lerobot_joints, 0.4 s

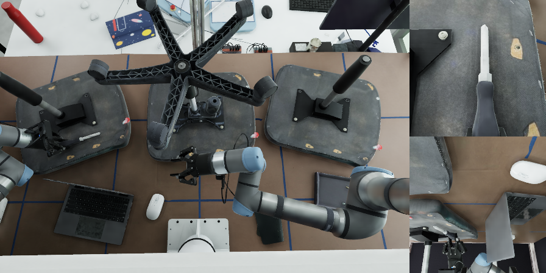R joints 21 -58 98 -22 109 185, 303 86 251, 2 88 -47, -100 2 -1, 50. L joints -62 -87 -78 -162 -137 10, 457 605 79, 13 -37 -92, -94 -33 0, 32. Camera 124 -29 1131, 32 0 -95, -2 -100 0
{"right_j1.pos": 20.8, "right_j2.pos": -57.8, "right_j3.pos": 97.7, "right_j4.pos": -22.3, "right_j5.pos": 108.6, "right_j6.pos": 185.0, "right_grip.pos": 57, "left_j1.pos": -62.1, "left_j2.pos": -86.9, "left_j3.pos": -78.5, "left_j4.pos": -162.4, "left_j5.pos": -137.4, "left_j6.pos": 10.3, "left_grip.pos": 37}

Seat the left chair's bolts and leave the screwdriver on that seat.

{"right_j1.pos": 20.8, "right_j2.pos": -57.8, "right_j3.pos": 97.7, "right_j4.pos": -22.3, "right_j5.pos": 108.6, "right_j6.pos": 185.0, "right_grip.pos": 57, "left_j1.pos": -62.1, "left_j2.pos": -86.9, "left_j3.pos": -78.5, "left_j4.pos": -162.4, "left_j5.pos": -137.3, "left_j6.pos": 10.3, "left_grip.pos": 57}
